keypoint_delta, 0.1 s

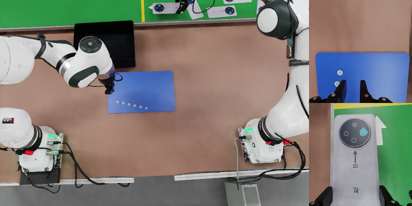R 129 928 858, -34 94 -1, -2 0 100, 73. L -204 926 379, 0 100 -1, -4 1 100, 24. Camera 1029, 0 95 31, 100 0 0

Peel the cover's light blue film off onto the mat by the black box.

R500498499500500512501500485 L500500500500500496500500505
